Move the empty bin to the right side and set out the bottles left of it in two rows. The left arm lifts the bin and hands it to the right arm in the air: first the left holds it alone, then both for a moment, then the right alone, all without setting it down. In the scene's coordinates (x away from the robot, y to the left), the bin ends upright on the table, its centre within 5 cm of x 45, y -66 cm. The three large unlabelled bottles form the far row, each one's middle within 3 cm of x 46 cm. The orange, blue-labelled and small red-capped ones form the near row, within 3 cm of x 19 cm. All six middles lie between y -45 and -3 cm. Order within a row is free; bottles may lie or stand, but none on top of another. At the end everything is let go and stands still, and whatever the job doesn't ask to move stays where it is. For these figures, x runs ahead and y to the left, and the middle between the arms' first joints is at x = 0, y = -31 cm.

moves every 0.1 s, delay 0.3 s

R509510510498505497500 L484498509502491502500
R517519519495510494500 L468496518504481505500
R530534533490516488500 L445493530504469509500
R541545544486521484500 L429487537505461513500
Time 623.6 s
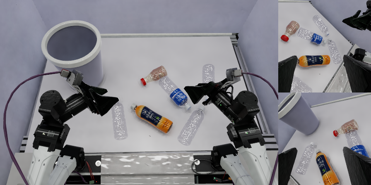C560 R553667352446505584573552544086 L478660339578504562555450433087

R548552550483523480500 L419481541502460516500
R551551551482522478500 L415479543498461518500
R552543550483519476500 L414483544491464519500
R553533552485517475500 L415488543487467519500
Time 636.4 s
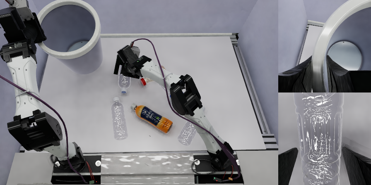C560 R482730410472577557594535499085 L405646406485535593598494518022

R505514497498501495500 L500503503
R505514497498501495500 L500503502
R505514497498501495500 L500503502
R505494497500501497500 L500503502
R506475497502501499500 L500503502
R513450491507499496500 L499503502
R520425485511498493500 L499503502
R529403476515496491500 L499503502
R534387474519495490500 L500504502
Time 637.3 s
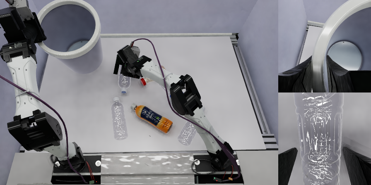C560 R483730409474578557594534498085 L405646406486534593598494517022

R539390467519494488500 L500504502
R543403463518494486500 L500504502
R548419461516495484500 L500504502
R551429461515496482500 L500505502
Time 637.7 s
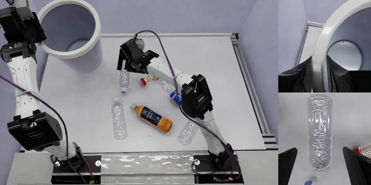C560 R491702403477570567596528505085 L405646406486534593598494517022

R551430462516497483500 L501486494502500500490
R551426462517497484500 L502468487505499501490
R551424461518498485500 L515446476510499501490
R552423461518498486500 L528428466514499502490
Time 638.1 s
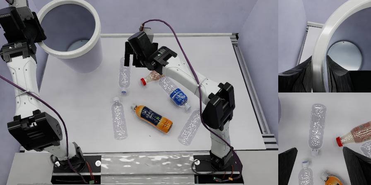C560 R503677393480561576598516512086 L405646406486534593598494517022

R552425462519499487500 L548432459516500501490
R553429462518500488500 L563439456516501500490
R552430462518501489500 L570457462514503499490
R551431463517501490500 L566478472510504498490
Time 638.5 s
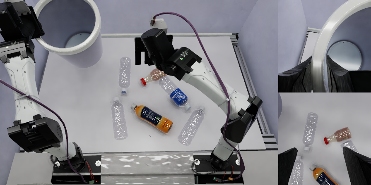C560 R515653381482547586598506517086 L411631402487524596599494515022

R547433466516502491500 L559498483505502497490
R545433469516502493500 L554508492503501498490
R539443473514502495500 L553507495503500498490
R534454477511502495500 L553500492506500497490
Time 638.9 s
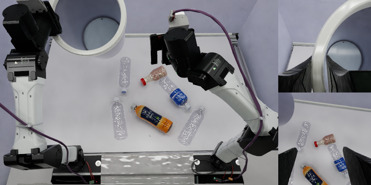C560 R528632370484533593598498518086 L439615389503507600600491498022

R524471485507502495500 L551497488506500499490
R514484491504502495500 L550498486506499500490
R508496496502501495500 L543504487504499503490
R505499497501500496500 L537510490502498506490
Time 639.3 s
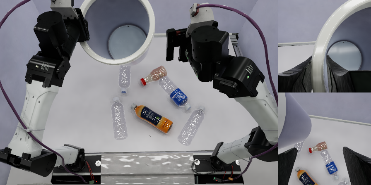C560 R537616363485520597599495516086 L463619386515508599599492485022

R499498498 L531515495499498508490
R490499500500496501500 L533522497496499511490
R484500502500495502500 L527524501495500511490
R478500503500493503500 L522523503495501511490
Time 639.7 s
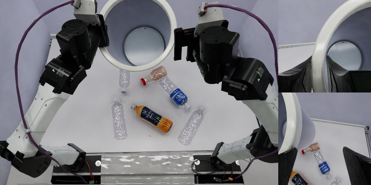C560 R544615362492519598599489510085 L475618381516504599599492485022

R472498503500491506500 L517519503495503510490
R470498503500490506500 L513515501496503508490
R474499502500492505500 L510509500498503505490
R483499501500495503500 L500503501500500504490
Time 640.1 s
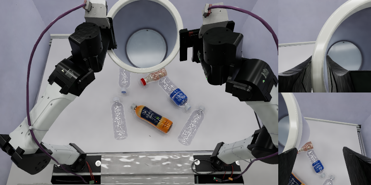C560 R546615362495520598599486508085 L480622381513508599599497487022

R489497500500496503500 L496500502501498503490
R490498500500497503500 L494500502501497503490
R491498500500497502500 L494499502501497503490
R492498500501497502500 L494500502501497503490
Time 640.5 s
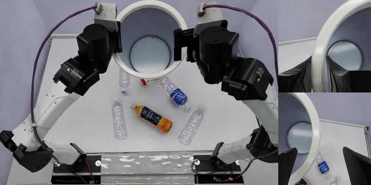C560 R541616362490520597599489512086 L484624380519511598598499481022

R492497500501497502500 L494499502501497503490
R492498500501497502500 L494500502501497503490
R492499500 L494499502501497503490
R493500500 L494499502501497503490
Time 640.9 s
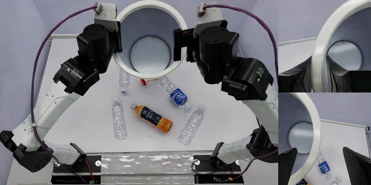C560 R541615362489520597599490513086 L484624380519511598598499481022

R493500500 L494500502501497503490
R493500500 L494499502501497503490
R494500500 L494499502501497503490
R494500499 L494499502501497503490
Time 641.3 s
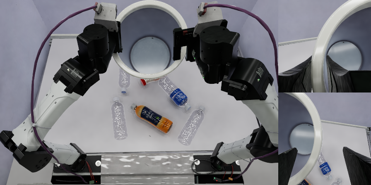C560 R541615362489519598599491513086 L484624380519511598598499481022

R494500500 L494499502501497503490
R494500500 L494499502501497503490
R494500499 L494500502501497503490
R494500499 L495499502501497502490
R494500500 L496500502
R494500499 L496500502
R494500500 L496500502
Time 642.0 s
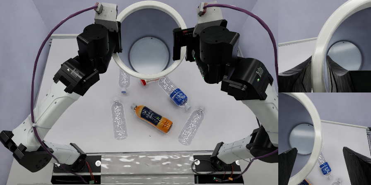C560 R541615362489519597599491513086 L484624380519511598598501481022

R491505516496498497500 L497500501
R487509532491499494500 L498500501500499500490
R485516544489499492500
R484527548488498490500
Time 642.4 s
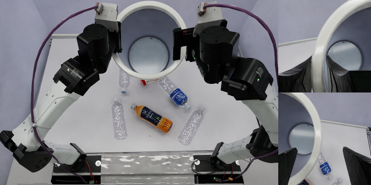C560 R540615362488519597599491514086 L484624380519511598598501481022

R487534536490496491500
R491525525494495494500 L498500501
R494509512498495498500
R495501506500496500500
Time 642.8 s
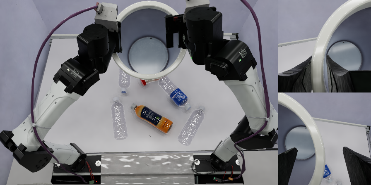C560 R537621378494530595598486511086 L484624380519511598598501481022

R495497503501496500460
R496497503501497500460
R496497503501498500460
R497497503501498500460
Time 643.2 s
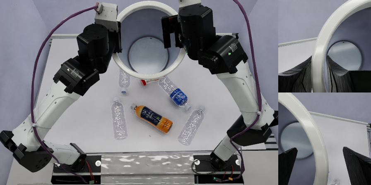C560 R537624380492533594598484514076 L484624380519511598598501481022

R497497503501498500460
R497497503501498500471
R495497501501497501482
R494497501501497501482
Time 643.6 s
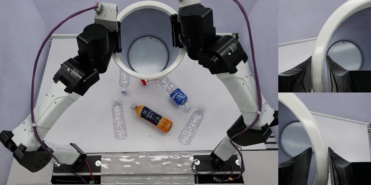C560 R537624380493533594598484513019 L483624381518511598598501481022

R494497501501497501482
R494497501
R494497501
R494497501
R495497501
R495497501
R495497501
R495497501
R495497501
R496497501
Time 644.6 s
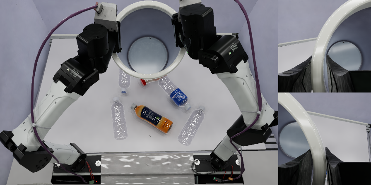C560 R537624381492532594598484514019 L483624381518510598598501482022

R496497501
R496497501
R495497501
R495498501
R495498501
R496498501
R496498501
R496498501
R496498501
R496498501
R496498501
R496498501
R496498501
R497498501
R497498501
R498499501
R497492502503500504490
R496486502505500506490 L500500500
R495480503507501509490 L500500500500500500540
R494475504509501512490 L500501500500500500540
R494474504509502513490 L500502500500500501540
R496471504510503514490 L499513499496500505529
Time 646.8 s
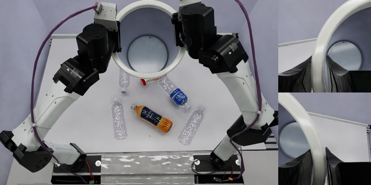C560 R537623381491532594598484514019 L483624381518510598598501482023

R498472504509504513490 L496515483496503507524
R499474503509504512490 L493512466497506506516
R500476502508504511490 L490508451499504508500
R501475501508504512490 L488508443501501510500
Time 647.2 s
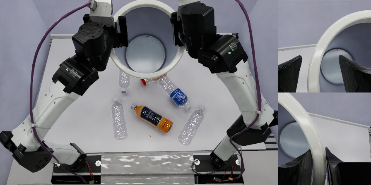C560 R535623382489531595597485517019 L484618381518502598598493482084

R516480501508504511490 L489513447500497512500
R531485501508503510490 L489523456499493516500
R554492500509503509490 L491530467496491519500
R576487495511504509490 L492532473496491521500
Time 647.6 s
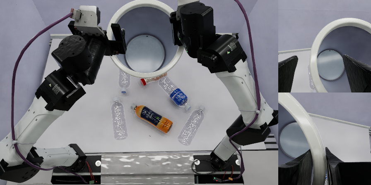C560 R535623382488531594597485517019 L481607362524489596596485475085

R585477492515503510490 L493532487495491521500
R582471492517501510490 L495535497494492522500
R574474503511501511490 L498536505494494522500
R569484514503502510490 L503538507494496523500
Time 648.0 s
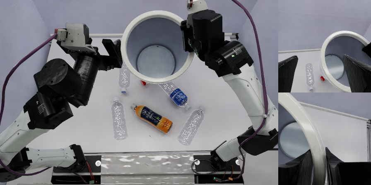C560 R555636383493539592597483514019 L478604350521485597596483476085

R567496524495503509490 L506537506494498523500
R567506526490504509490 L507538506494498523500
R568513523487504509490 L507538506494498523500
R568516519486505509490 L507538506494498523500
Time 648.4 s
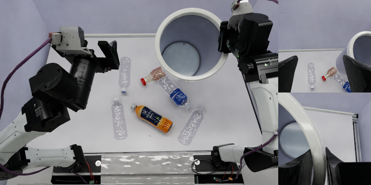C560 R583636385500538592599489505019 L476603350517485597596482480085

R564524518486505509490 L508538506493499524500
R560533520486506509490 L508537505493499523500
R547548522486507510490 L508537505493499523500
R536559524485508510490 L508537505493499523500
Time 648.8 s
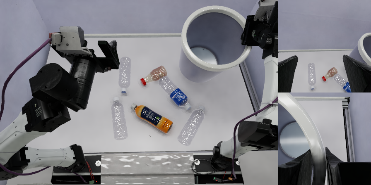C560 R610645394507555584600495495019 L476603350516485598596482481085

R521557523487508509490 L508537505493499523500
R511551522489508507490 L508537505494499523500
R507537515494508505490 L507535504494500522500
R503527509498507503490 L505531503494500520500
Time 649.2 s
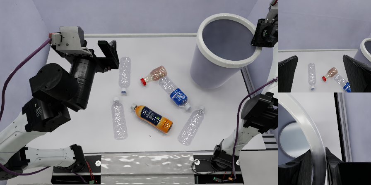C560 R624665402507570571599501489019 L476604350516485598597482481085

R500512504501506502490 L504525502495500516500
R498505501501505503490 L504523502495500515500
R497505497499505503490 L503521502496500513500
R496505495498504503490 L503521502496500513500
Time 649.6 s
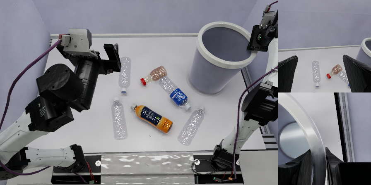C560 R628676406509573568599502486019 L477607351517488598598490482085

R496505495498504503540 L503521502496500513500
R496505495497504503540 L503521502496500513500
R496505494497504503540 L504521502496500513500
R496504493497504502531 L504521502496500513500
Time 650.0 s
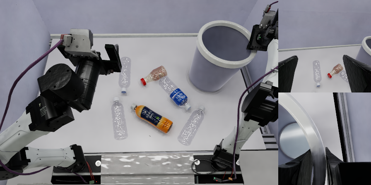C560 R628676407509572569599502485021 L477607351517489598598490482085

R496504493497503502527 L503521502496500513500
R497505493497503502519 L503521502496500512500
R497505492496503502500 L504521502496500512500
R497505491496503502500 L504521502496500512500
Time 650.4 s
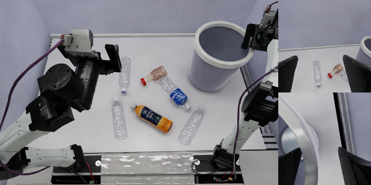C560 R628676407509572569599503484085 L477607351517489598598491482085

R497505491496503502500 L504521502496500512500
R497505491496503502500 L504521502496500512500
R497505491496503502500 L503521502496500512500
R497505491496503502500 L503520502496500512500
R496489480499504501500 L502516501496500510500
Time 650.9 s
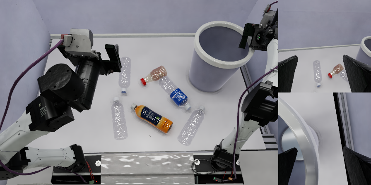C560 R628676407509571569599503485086 L477608351517489598598491482085

R495473469503505499500 L501512501497500507500
R493450454509505496500 L501510500498500506500
R491426444516506492500 L500508500498500505500
R487418434520506490500 L501508500498500505500
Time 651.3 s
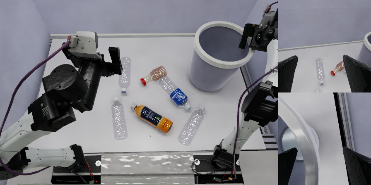C560 R627676406509572568599504483086 L478611351517491598598496483085

R485424429522507489500 L501508500498500505500
R477448427519505490500 L501508500498500505500
R469468428517503492500 L501508500498500505500
R462488431515500493500 L501508500498500505500
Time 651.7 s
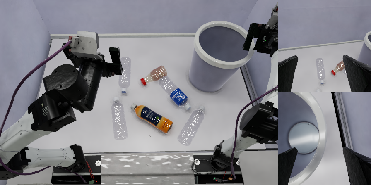C560 R620654388515557581598499482086 L478611351517492598598497483085

R456499434515497494500 L501507500498500505500
R451504436518492494500 L500505500499500504500
R451504437521490494500 L500503500
R449505440524484495500
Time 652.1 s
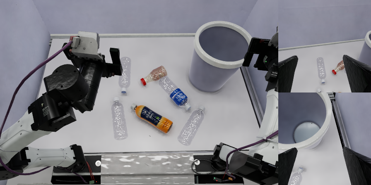C560 R607647364517541590598495483086 L478612351517493598599499483085

R445505444525478496500
R437510456520467500500
R429516468514457502500
R423524486500454502500
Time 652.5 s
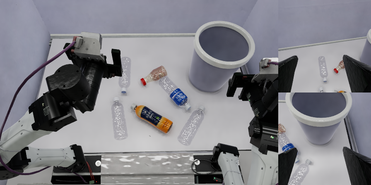C560 R588649341502516599599490499086 L478613351517494598599501483085

R417529497491453500500
R414530508484460495500
R424534523480475489500
R430539534480487484500
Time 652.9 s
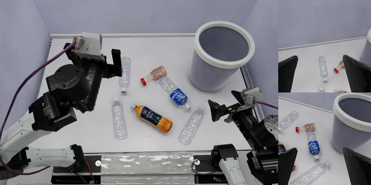C560 R562656331447508585584490553086 L478613352517494598599501483085

R427539532481488483500
R431538526485491485500
R435533521488492487500
R449544519490496487500
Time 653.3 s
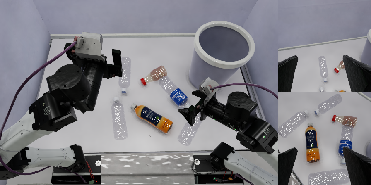C560 R538673337430538560563495577086 L478613352517494598599502483085

R462553516491499486500
R478557513492501487500
R488560510492503486500
R497555508493504488500
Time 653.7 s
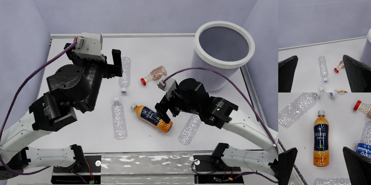C560 R520691341434562543554498584086 L478613352517494598599502483085

R501551505494504488500
R502533504497503492500
R501517504499503495500
R501506504501503498500
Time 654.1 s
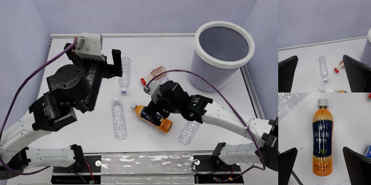C560 R517708342443574537554500584086 L478613352517494598599502483085

R501503504501502498500
R502504503501502498500
R503504503500502498500
R503505503500502498500
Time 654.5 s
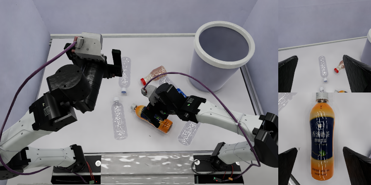C560 R517711342445575536554499584086 L478613352517494598599502483085

R503505502500502497500
R503505502500502497500
R503505502500502497500
R503505502500502497500
R503505502500502497500
R503505502500502498500
R503503501
R502502501
R502501500
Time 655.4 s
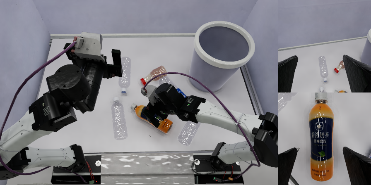C560 R517712343446576537555498584086 L478613351517494598599502483085

hold
R502501500
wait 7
R500519499496500494500
R500537498492500489500
R500551498489500485500
R499554498489500485500
R497538499492500489500
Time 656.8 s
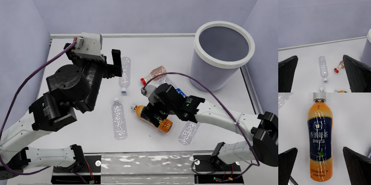C560 R518716343449578536556498583086 L478613351517494598599502483085

R494523502495500493500
R491506504
R489496506
R490493505501499502460
